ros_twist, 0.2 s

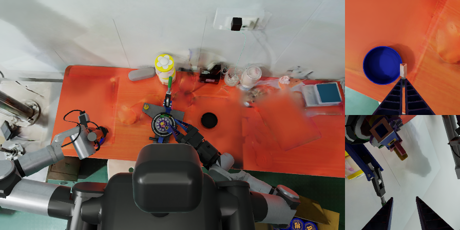R 331 -41 234, 68 73 -7, -65 65 40, 40. L 318 326 108, 38 7 -92, 39 -92 9, 6. Camera 41 -34 1244, 31 0 -95, -1 -100 0

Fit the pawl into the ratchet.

right_twist: {linear: {x: 0.000, y: 0.000, z: 0.000}, angular: {x: 0.00, y: 0.00, z: 0.00}}
right_gripper: {position: 0.040}
left_twist: {linear: {x: 0.004, y: 0.007, z: 0.004}, angular: {x: 0.01, y: -0.02, z: 0.00}}
left_gripper: {position: 0.000}
